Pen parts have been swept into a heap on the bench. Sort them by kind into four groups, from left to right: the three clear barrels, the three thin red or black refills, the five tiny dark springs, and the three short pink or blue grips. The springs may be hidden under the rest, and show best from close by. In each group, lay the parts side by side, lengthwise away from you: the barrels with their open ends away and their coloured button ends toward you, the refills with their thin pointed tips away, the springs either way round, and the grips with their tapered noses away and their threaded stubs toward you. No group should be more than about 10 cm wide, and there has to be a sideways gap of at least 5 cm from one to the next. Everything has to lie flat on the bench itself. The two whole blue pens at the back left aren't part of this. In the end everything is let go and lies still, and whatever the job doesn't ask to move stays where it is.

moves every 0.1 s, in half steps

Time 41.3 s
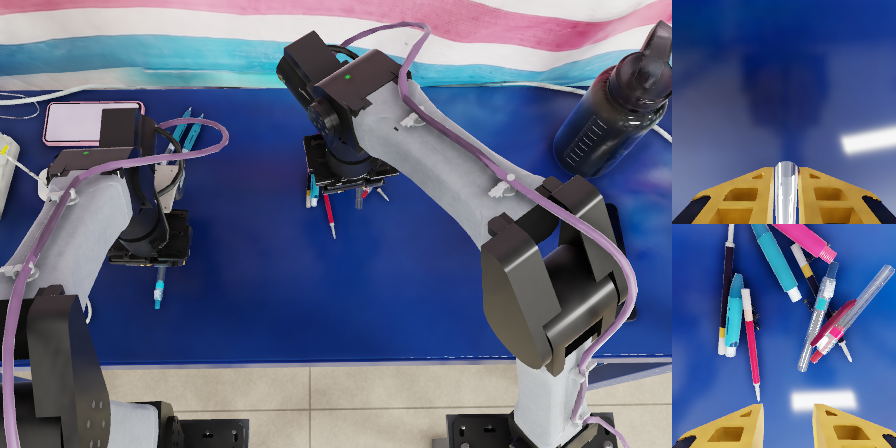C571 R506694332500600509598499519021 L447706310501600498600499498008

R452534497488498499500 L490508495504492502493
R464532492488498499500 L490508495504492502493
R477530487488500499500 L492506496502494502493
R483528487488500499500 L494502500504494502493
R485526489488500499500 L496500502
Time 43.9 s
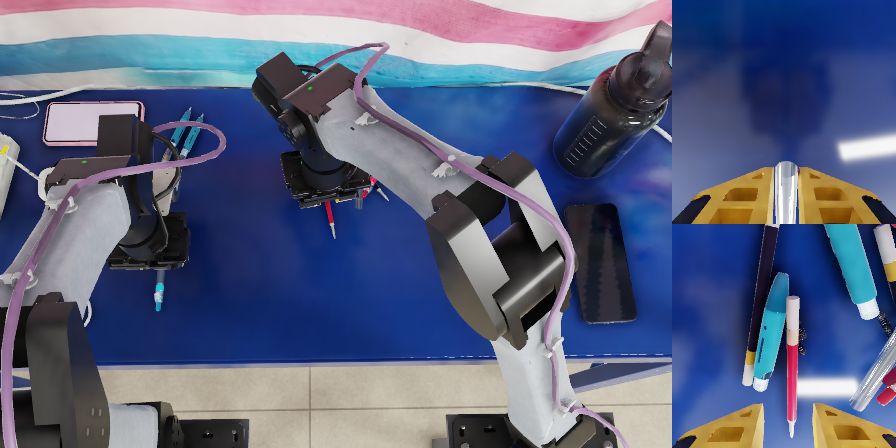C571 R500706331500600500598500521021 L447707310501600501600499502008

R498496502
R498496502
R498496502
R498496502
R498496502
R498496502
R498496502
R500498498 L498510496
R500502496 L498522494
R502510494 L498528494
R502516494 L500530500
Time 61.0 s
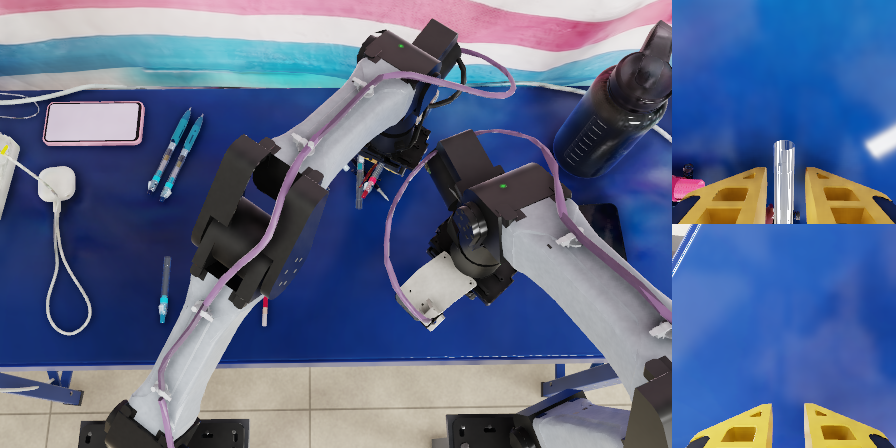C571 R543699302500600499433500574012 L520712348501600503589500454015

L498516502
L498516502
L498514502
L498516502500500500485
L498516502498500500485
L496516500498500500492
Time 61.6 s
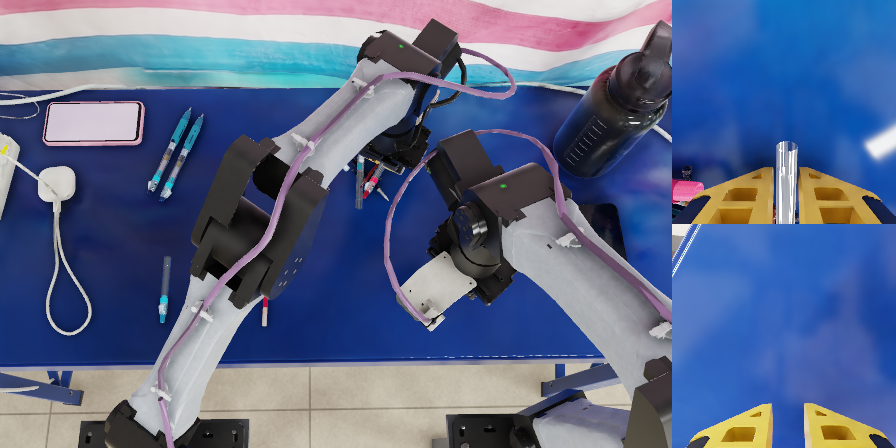C571 R543699302500600499433500574012 L521712348502600503588500453008

L496514500498500500493
L498502498498500500493
L498490498
L500460500
L500430500
L502430502
L498444496
L491468487494498504493
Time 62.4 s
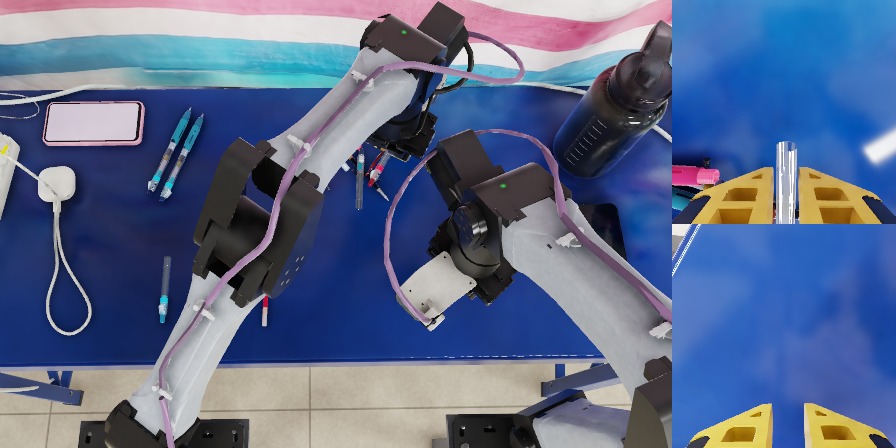C571 R543699302500600499433500574012 L522706350503600505588500453008

L489476485494498504493
L493476490
L494476492
L496478494
L498480498
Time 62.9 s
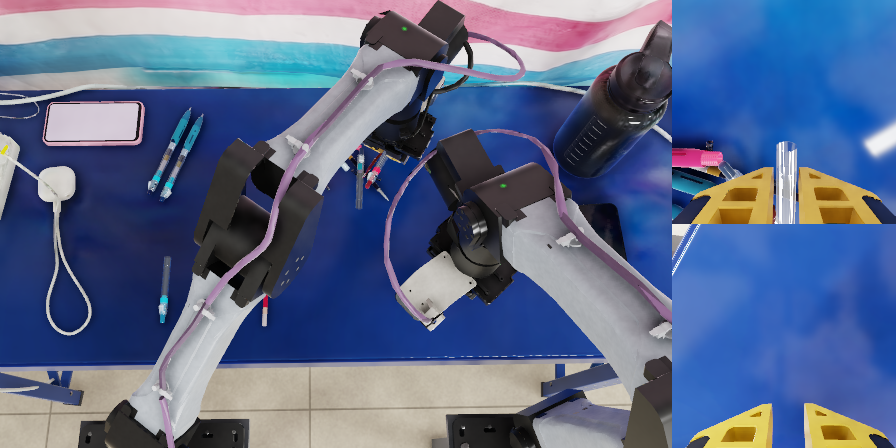C571 R543699302500600499433500574012 L521705349502600503588500453008

L498488498
L498492498
L500494500
L500494502
L502494502
L502494502
L502494502
L502494502
L502496502
L502496502
L502496502
L502496502
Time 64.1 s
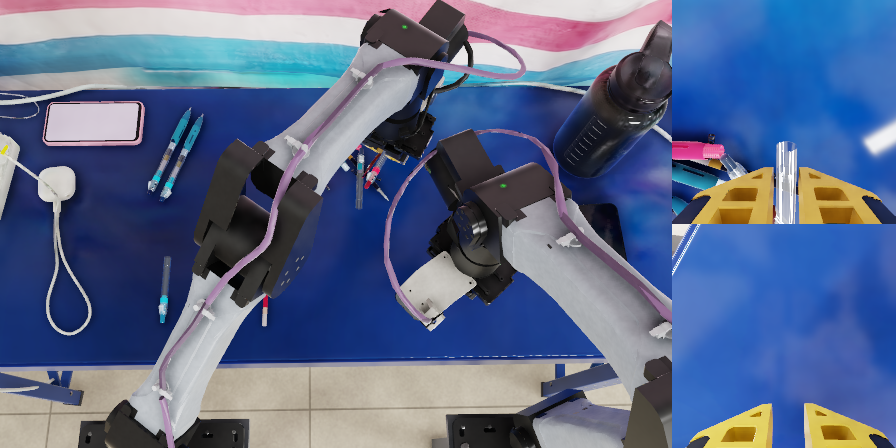C571 R543699302500600500433500574012 L521704348501600502589500454008

L488486493502496498493
L477476487504490498493
L451474471504486498493
L438474469508484496493
L429480470510484497493
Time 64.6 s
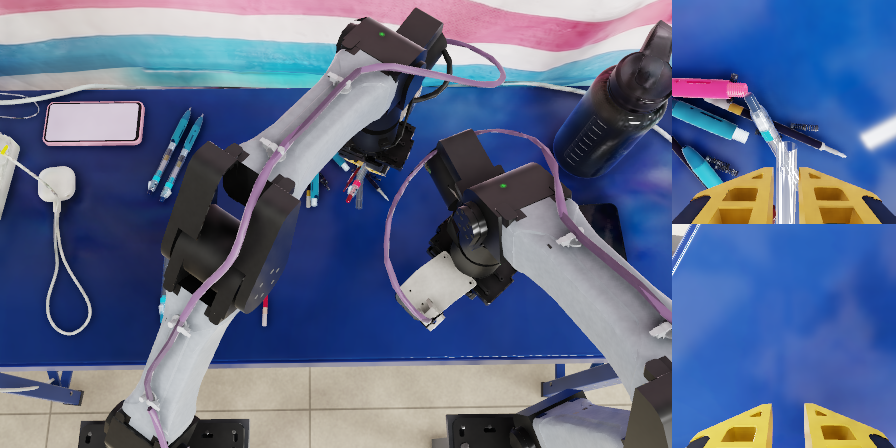C571 R543699302500600500433500574012 L512701341500600500591500460008

L431488474512484495493
L433496476514486495493
L433502474514486497493
R492502508500508500510 L433502474514486497493
R485502515500516500510 L431502474514486497493
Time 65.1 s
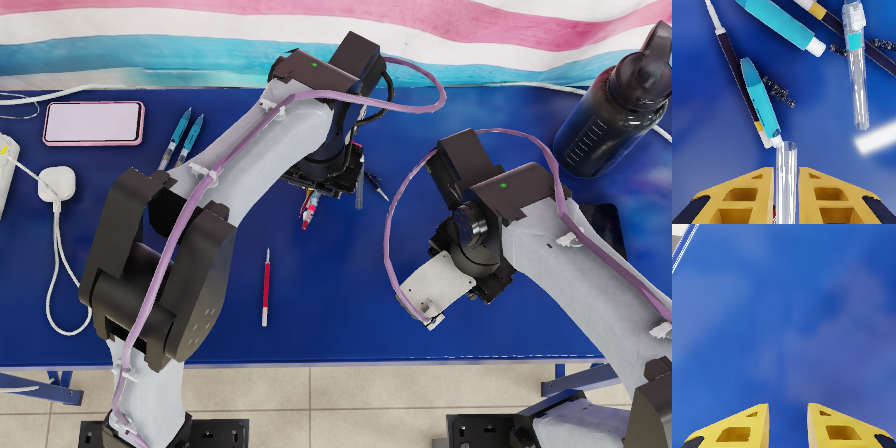C571 R543699303500600500434500575018 L497699332501600503595500469008

R481502523500524500506 L429502474514486497493
R464504538500528500500 L431502474512488499493
R449504551500530500500 L433502474512488499493
R436506565502532500500 L433504472512490499493
R449506549502528500500 L449506479510492501493
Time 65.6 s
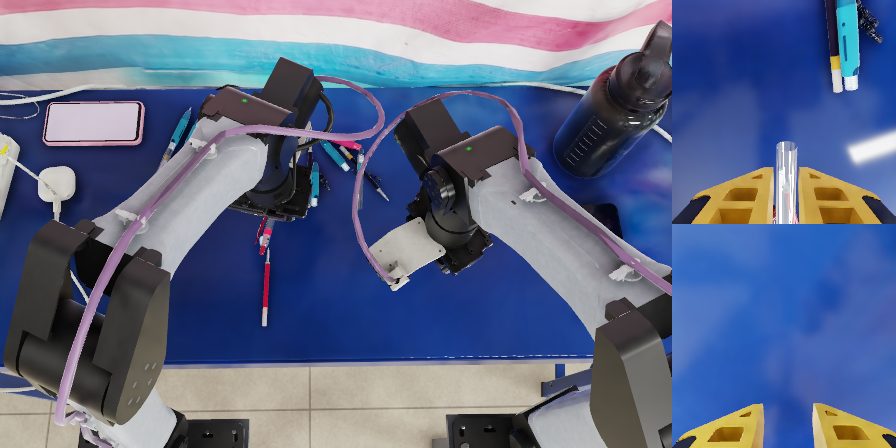C571 R535699312500600500445501584021 L482698324501600506598500480008

R451508549502530502500 L449506479510494501493
R447506553502530502500 L445508477508494500493
R436508565502532502500 L432510466506492500493
R449510547500526500500 L445508475506496502493
R452510543498528500500 L449508473506498500493
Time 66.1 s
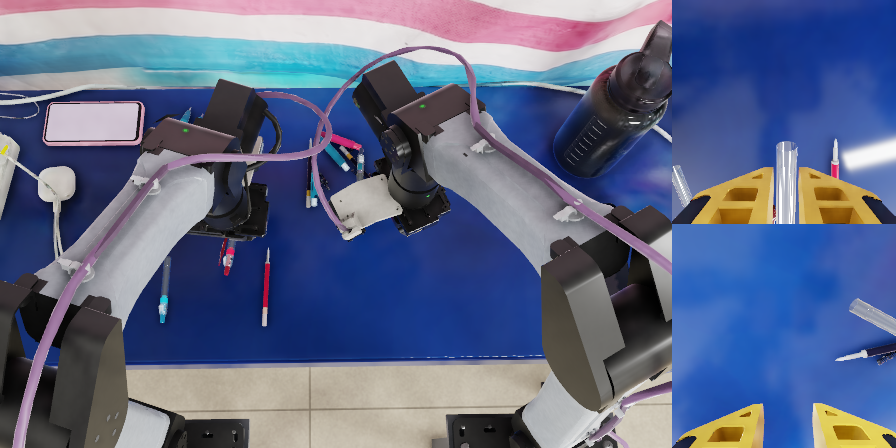C571 R525699324499600502459497591021 L470698318501600509599500489008

R451510545498530498500 L445510471508500500493
R441510555498534498500 L434512462506498500493
R458512532496526498500 L449510473506500500493
R467514522492530498500 L459526476506500500493
R473514517490532495500 L463542476504500500493
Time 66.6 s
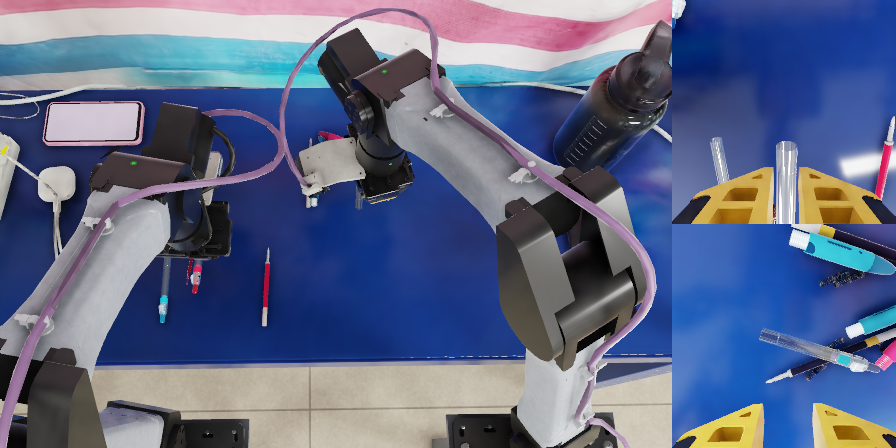C571 R515698335497600505474495597021 L459699312500599511600500497008

R469514522492532498500 L463550474504498500493
R473516515492536498500 L469542486506496498493
R480516503492538498500 L480534497510496499493
R488516497492530496500 L490524503510498499493
R494516492492566498500 L498518506510502499493
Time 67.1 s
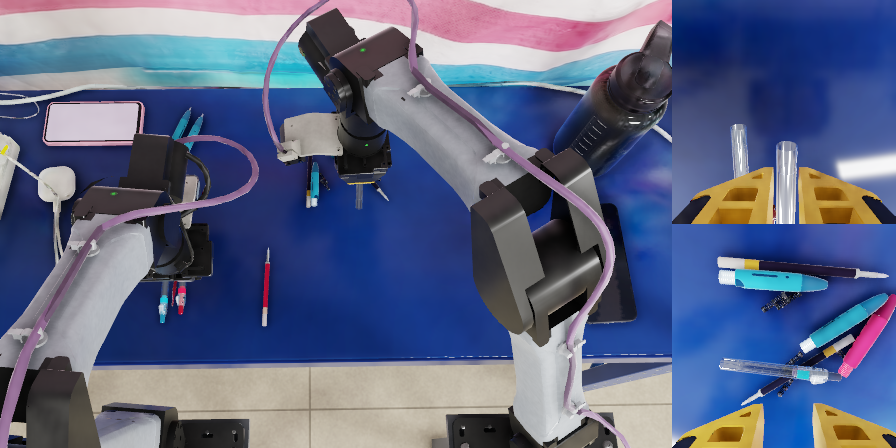C571 R510698340497600505495494600021 L454705308499599511600500503008

R499516488490606499500 L502512508508504498493
R501516488490640501500 L502510506506504498493
R499516490492656504500 L502510502
R499518490492664504500 L502510500
R499518490492668504500 L502508500
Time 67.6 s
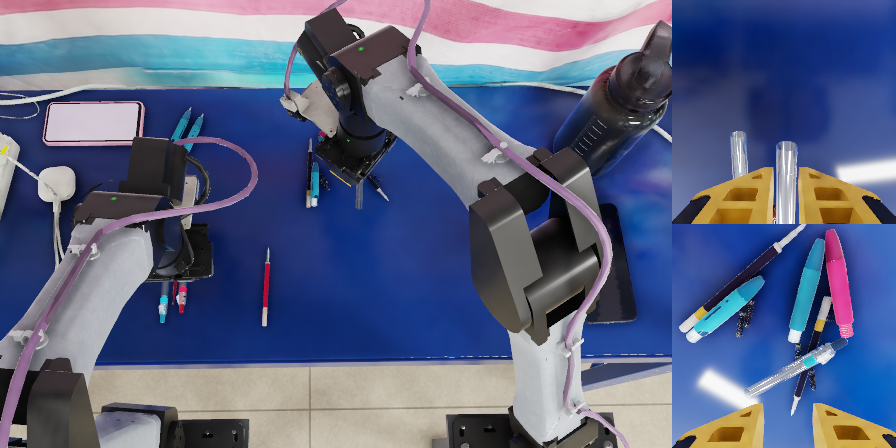C571 R510698340497600505569498573021 L454706308499599513600500503008

R499518490492672504500 L502504502
R499518490492672504500
R501526488492626502500
R503532488494578500500
R503538486494540498500
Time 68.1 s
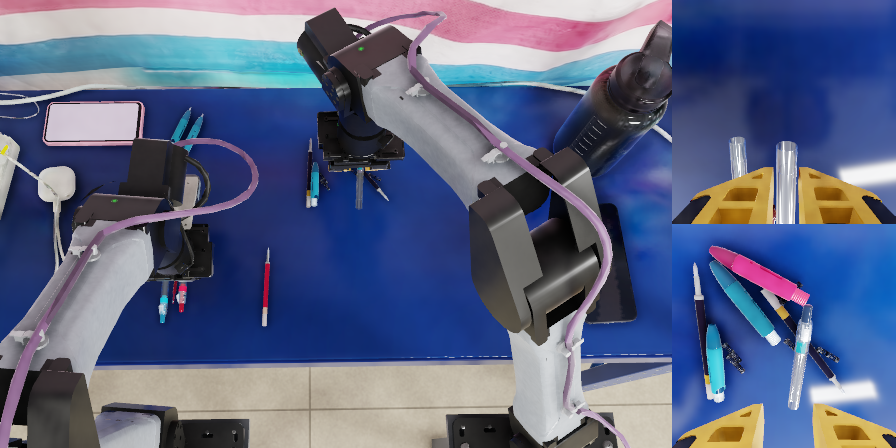C571 R510698340498600505600502504021 L454706309499599515600500502008

R505544484494522498500
R503546486496512498500
R500544492498508500500
R498540496
R496534498
